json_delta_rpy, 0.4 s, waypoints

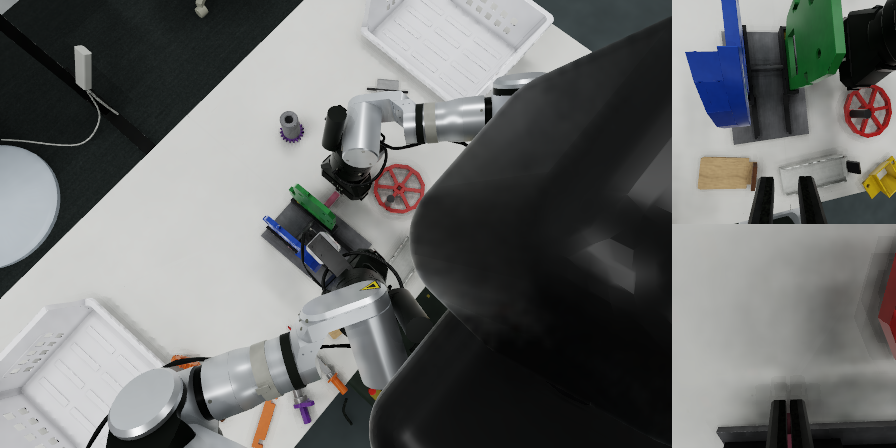R 335 -120 25, 0 20 -98, -100 -1 0, 4. L 187 29 201, 32 -22 -92, -7 -97 21, 19. Camera 170 86 932, 13 -14 -98, -75 -66 0

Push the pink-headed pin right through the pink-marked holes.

{"right": {"position": {"x": 0.4, "y": 7.9, "z": -0.1}, "rotation": {"roll": 0.1, "pitch": 0.0, "yaw": 0.1}, "grip": 0.06}, "left": {"position": {"x": -0.1, "y": 0.1, "z": -0.1}, "rotation": {"roll": 0.0, "pitch": 0.0, "yaw": 0.1}, "grip": 0.20}}
